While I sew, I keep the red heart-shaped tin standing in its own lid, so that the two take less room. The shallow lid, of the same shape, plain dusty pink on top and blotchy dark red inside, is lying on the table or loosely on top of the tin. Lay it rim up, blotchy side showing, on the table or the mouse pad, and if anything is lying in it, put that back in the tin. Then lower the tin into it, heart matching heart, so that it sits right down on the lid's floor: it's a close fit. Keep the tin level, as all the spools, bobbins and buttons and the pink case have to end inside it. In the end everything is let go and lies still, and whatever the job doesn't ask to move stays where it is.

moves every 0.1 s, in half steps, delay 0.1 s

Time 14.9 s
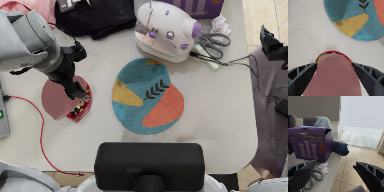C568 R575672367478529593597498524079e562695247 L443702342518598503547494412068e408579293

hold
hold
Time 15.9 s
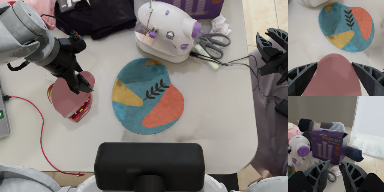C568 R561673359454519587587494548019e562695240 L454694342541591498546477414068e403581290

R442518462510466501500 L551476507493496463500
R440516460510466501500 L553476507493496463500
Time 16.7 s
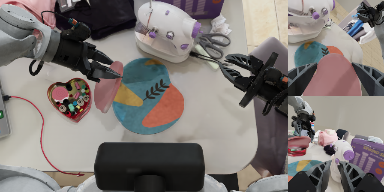C568 R534677342415504553551480584018e568692235 L477682343584553494529445422068e394596294

R440518460510466499500 L551476503491496463500
R438518460510464499500 L551476505493496463500
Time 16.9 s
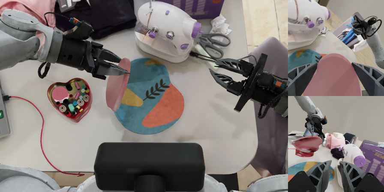C568 R529679339411504545543477588018e570692236 L481679344590544494524441423068e393599295

R438512462512464500500e541486516 L549478505493494463500
R442508464512468500500e549482515 L547480503491496465500
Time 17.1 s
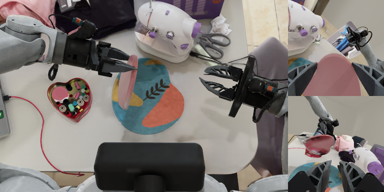C568 R523679335406501533531473591018e573691237 L487676344595531495517436425068e393603298

R464512475506478497500 L529488502495498478500
R469508480504482499500 L525492503496498484500
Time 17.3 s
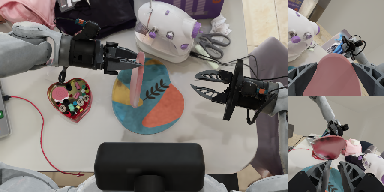C568 R519681332403501524523470593018e576689238 L490675344597523495512433427068e394606299

R467506480506482501500e535484517 L527486504495496480500
R467504480506482501500e545478518 L526490500495498480500
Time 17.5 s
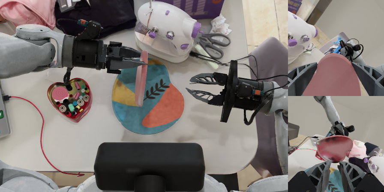C568 R515681330402499519518468593018e579688240 L493673345599516496508431428068e394608301

R475510481504484497500 L520492501496498484500
R486504490502490500500 L512496502499500492500
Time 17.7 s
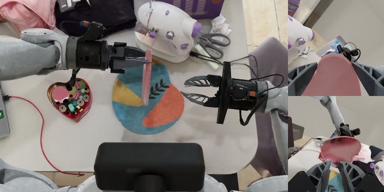C568 R513682328401500513512467593018e582687241 L495672345599510497504430429068e395610302

R489502493502492500500e530482512 L510498501499500494500
R487502494504494499500e538476513 L510496503499498492500
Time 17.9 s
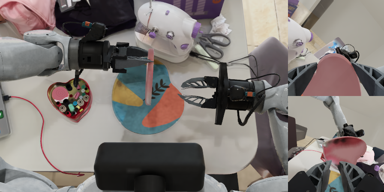C568 R512682328401499511510466593018e584686242 L496672345600508496503430429068e395612303

R488506490502492498500 L510496501497498492500
R489502491502492500500 L510496501499500492500
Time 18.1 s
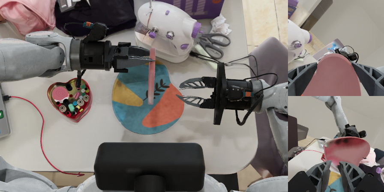C568 R510682327400500508507465593018e586684244 L497671345600505497501429430068e395612303

R489502493502494500500 L510496503499500492500
R489502493502494500500e524484513 L510498503499498494500e514498514
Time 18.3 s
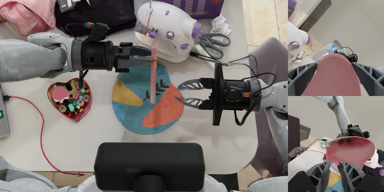C568 R509682326400500505505464593018e588683245 L498670345600501497499429430068e397613305

R489502493502494500500e528480514 L508496501499498494500e516496512
R495504495 L504500497
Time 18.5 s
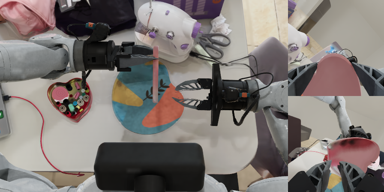C568 R508683325400500503503464593018e590682246 L499670345600500498498429430068e398613305

hold
hold
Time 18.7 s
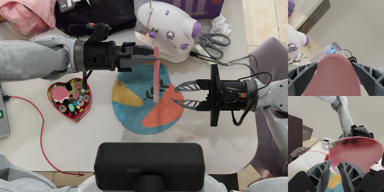C568 R508683325400500503503464593018e590682246 L499670345600499498498429430068e398613306

hold
R484498490502498502500
R473496482505498503500
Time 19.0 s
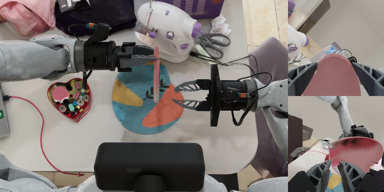C568 R507683325400500503503463593018e590682246 L499670345600499498498429430068e398613306

R471496478
R482498484e507494495
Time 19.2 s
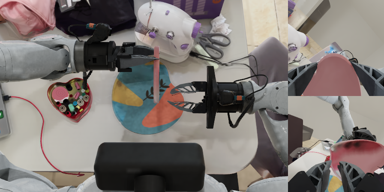C568 R504682323400499502503461592018e589682245 L499670345600499498498429430068e398613306

R482500490e508494501
R483502492
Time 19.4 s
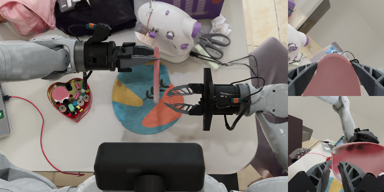C568 R503682322400498503503462592018e590682244 L499670345600499498498429430068e398613306

R481500495502498500500
R484498498
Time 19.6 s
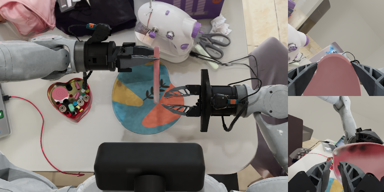C568 R500682321400499502502461592018e589682245 L499670345600499498498429430068e398613306

R486498498
R488498498
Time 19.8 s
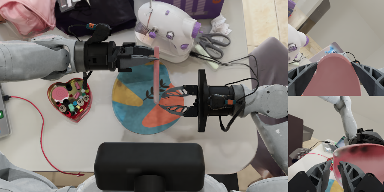C568 R499682321400499502502461592018e589682245 L499670345600499498498429430068e398613306

R488498498
R488500498
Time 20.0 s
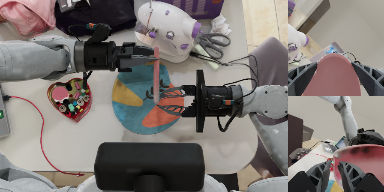C568 R498682321400499502502461592018e589683245 L499670345600499498498429430068e398613306

R494500499
hold
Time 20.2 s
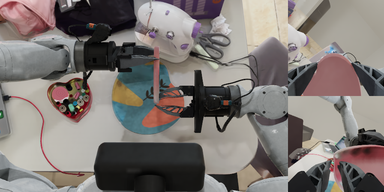C568 R498682321400499502502461592018e588683245 L499670345600499498498429430068e398613306

hold
hold
R498500500500500502481
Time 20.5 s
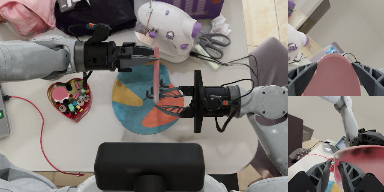C568 R498682321400499502502461592018e588683245 L499670345600499498498429430068e398613306

R498500500500500502481
R500500500500500500493
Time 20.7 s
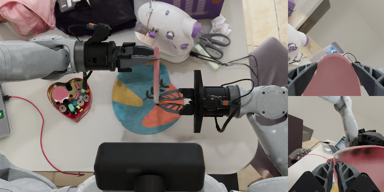C568 R497682321400498502502461592002e588683245 L499670345600499498498429430068e398613306

hold
hold
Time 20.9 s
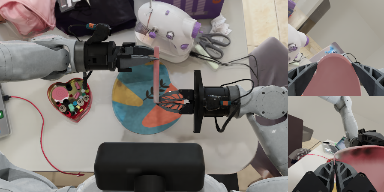C568 R497682321400498502502461592002e588683245 L499670345600499498498429430068e398613306

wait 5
L500500500500500500514
L500500500500500500512
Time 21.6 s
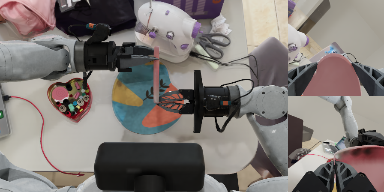C568 R497682321400498502502461592002e588683245 L499670345600499498498429430074e398613306

L500500500500500500508
hold
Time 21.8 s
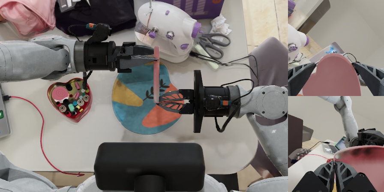C568 R497682321400498502502461592002e588683245 L499670345600499498498429430078e398613306

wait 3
L476500501
L452500503
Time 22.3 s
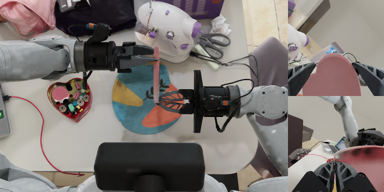C568 R497682321400498502502461592002e588683245 L498670344600499497497428430078e397613305

L440510504500498512500
L441518500501498524500
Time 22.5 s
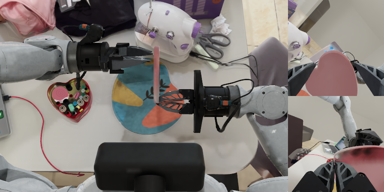C568 R497682321400498502502461592002e588683245 L491672344600505497502428431078e394611302

R498508500500498488499 L445520496502498532500
R496516501501498478499 L446522491501498536500
